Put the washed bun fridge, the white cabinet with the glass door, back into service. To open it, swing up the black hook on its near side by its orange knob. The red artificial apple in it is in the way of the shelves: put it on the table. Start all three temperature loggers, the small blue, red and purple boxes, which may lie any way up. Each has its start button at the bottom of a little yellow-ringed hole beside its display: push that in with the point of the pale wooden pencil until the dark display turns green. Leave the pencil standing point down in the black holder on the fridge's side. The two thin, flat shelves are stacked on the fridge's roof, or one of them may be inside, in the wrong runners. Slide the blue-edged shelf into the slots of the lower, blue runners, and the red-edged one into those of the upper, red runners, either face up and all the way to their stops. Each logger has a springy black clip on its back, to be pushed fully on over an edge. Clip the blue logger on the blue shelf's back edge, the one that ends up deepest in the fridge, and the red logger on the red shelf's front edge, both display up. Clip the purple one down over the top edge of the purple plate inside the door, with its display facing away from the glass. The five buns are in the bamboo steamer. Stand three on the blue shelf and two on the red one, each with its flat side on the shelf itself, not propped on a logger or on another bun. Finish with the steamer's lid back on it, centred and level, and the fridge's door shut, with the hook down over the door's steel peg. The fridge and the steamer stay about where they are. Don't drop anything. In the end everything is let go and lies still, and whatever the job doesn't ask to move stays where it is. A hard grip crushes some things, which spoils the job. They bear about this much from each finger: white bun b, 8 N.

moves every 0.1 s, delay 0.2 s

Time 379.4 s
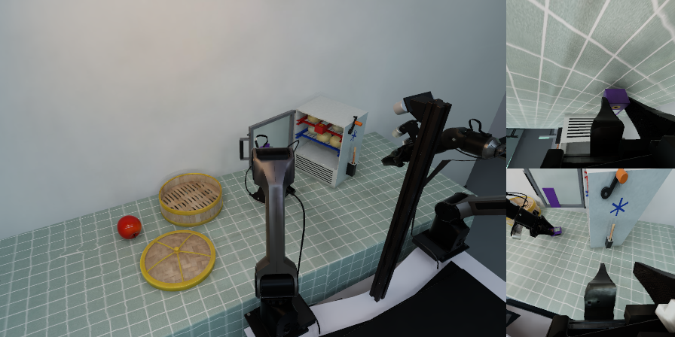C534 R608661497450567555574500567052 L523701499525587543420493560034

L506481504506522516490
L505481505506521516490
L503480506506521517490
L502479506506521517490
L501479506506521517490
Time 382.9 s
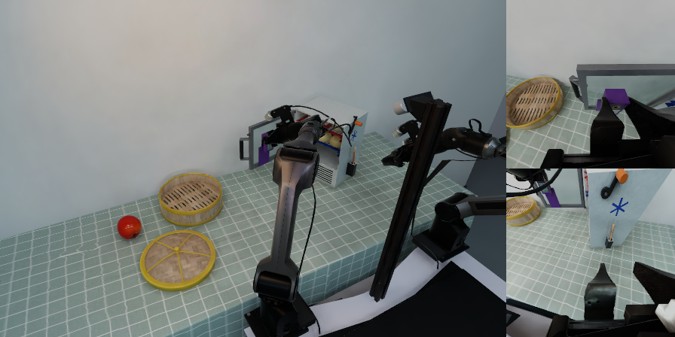C534 R608661497450567555574500567052 L510656522446553565577501564034

L497483506505501501490
L499483504505501500490
L501482504505502500490
L501481504505502500490
L501481504505502500490
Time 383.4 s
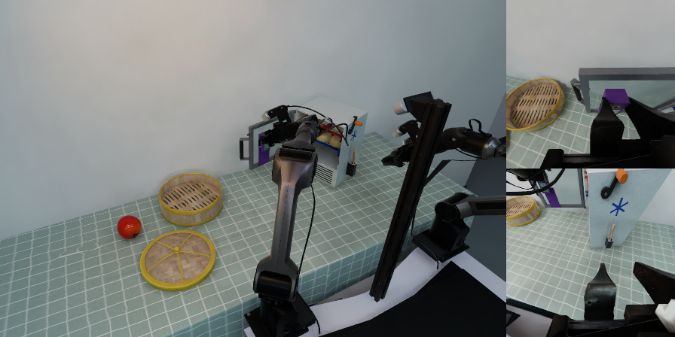C534 R608661497450567555574500567052 L508656523445553564576502564034

L501481504505502500490
L501483503504501500490
L501485502504501501490
L500488501
L500493500
L500498499
hold
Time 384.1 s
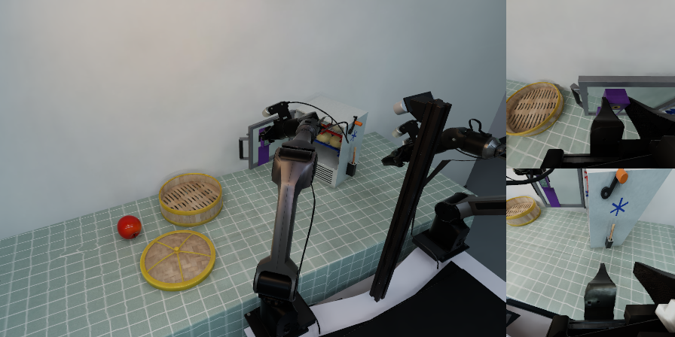C534 R608661497450567555574500567052 L508652524445550567577500563034

hold
hold
hold
hold
L500503500498500499490
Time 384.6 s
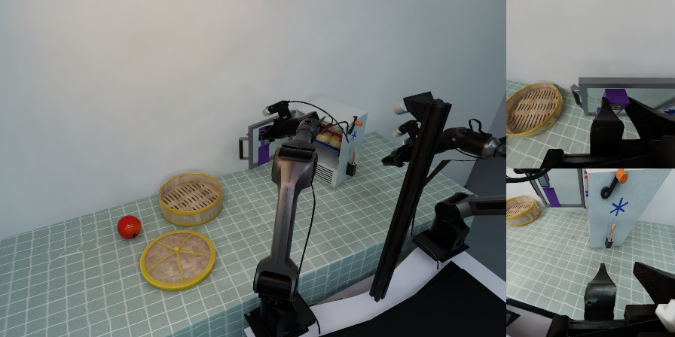C534 R608661497450567555574500567052 L508652524445550567577500563034

L500504499
L500506499497501498490
L500507499497501497490
L500510499497500497490
L500511499
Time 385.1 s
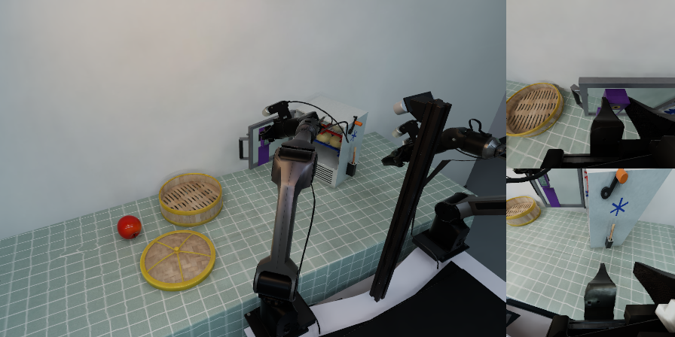C534 R608661497450567555574500567052 L508652524446551567578500563034

L500513499
L501515499
L501516500
L501516500
L500518500
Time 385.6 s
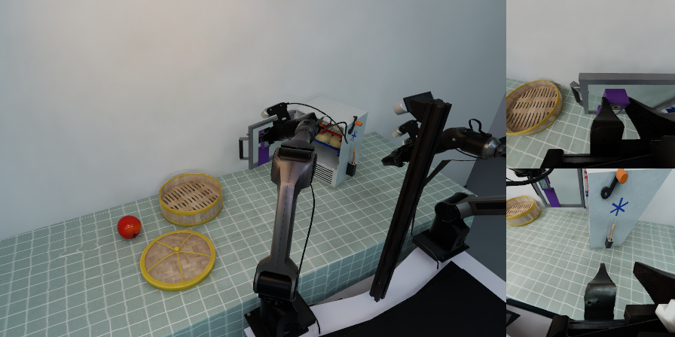C534 R608661497450567555574500567052 L508654524447552567578499563034

L500521500
L500523501
L500523501
L500522500
L500517500
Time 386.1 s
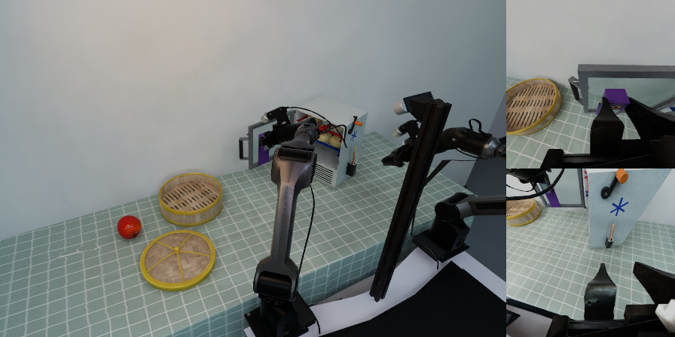C534 R608661497450567555574500567052 L508658524447552567578498563034

L500516500
L499519500
L499522500
L499523500
L499522500
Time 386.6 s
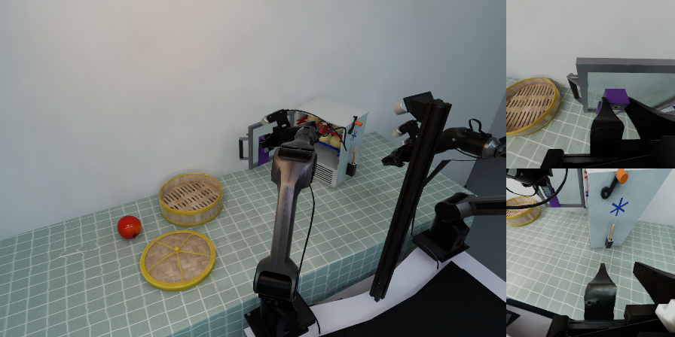C534 R608661497450567555574500567052 L508660524447551568578498563034

L499521500497499500490
L499520499496499500490
L498520499496499500490
L498520500496499500490
L499520500496499500490
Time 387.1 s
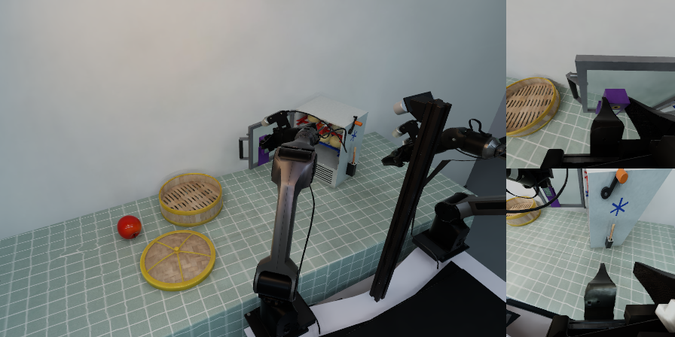C534 R608661497450567555574500567052 L508660524447550568578498562034

L498518499497499500490
L498511499
L497506498
L498505498
L498505498
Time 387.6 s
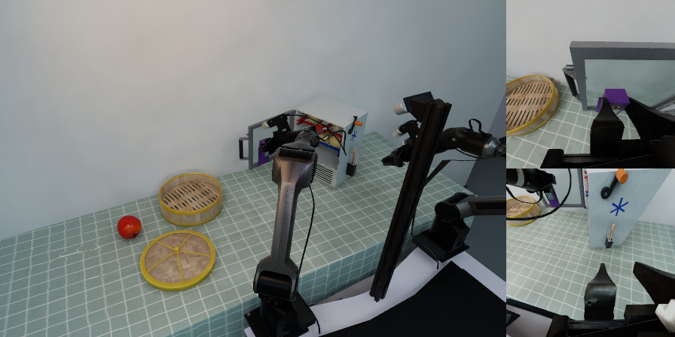C534 R608661497450567555574500567052 L509664524447552567578499562034

L498504498
L498504499
L498504499
L498504499
L499504499
L499503499
L499503499
L499503499
L499503499
L499503499
L499503499
L499503500
L499503500
L499503499
L499503499
L499501499
L499498499
L499499500
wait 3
L499498500499500500521
L499498500499500500521
L499498500499500500517
L504489501
L504489502
L504490502
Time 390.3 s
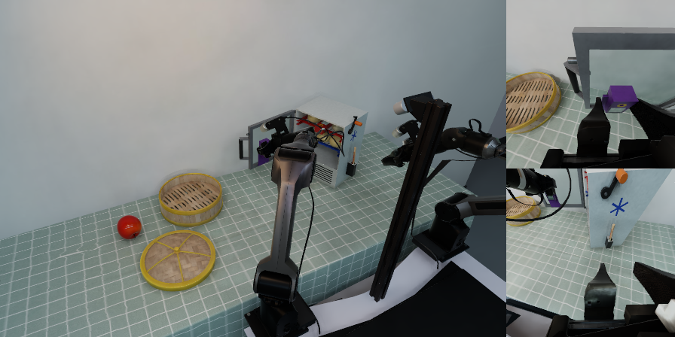C534 R608661497450567555574500567052 L507667523447554565578501563053

L503490502
L508487497
L512485492
L517481483
L522477476
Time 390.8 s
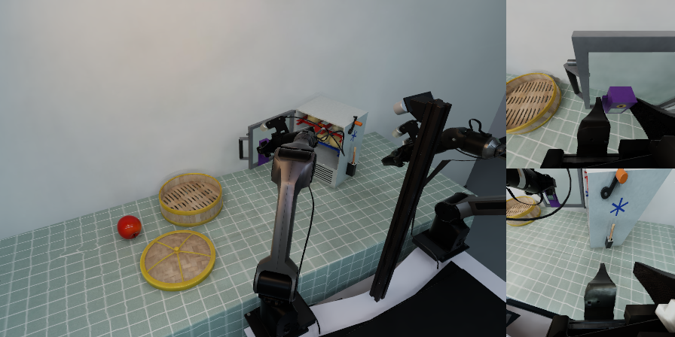C534 R608661497450567555574500567052 L508666523446554565578501563053

L507487470497501499500
L491498467492500499500
L482505468489500499500
L475511470488500499500
L473513471488501498500
